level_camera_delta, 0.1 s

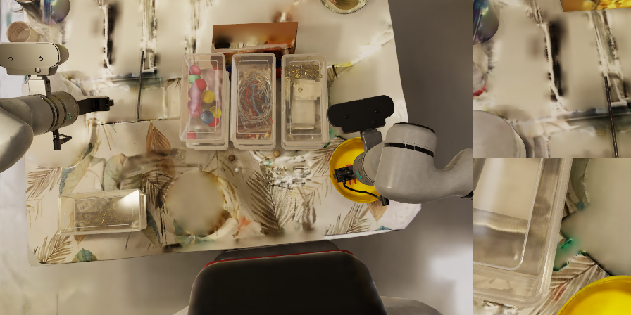R 148 838 103, -2 100 7, 98 0 19, 23. L -338 763 239, 2 93 38, 100 0 -5, 19. Camera 866, -9 98 16, 100 9 0

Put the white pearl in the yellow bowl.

R500498501500500500501 L500500500500500500501
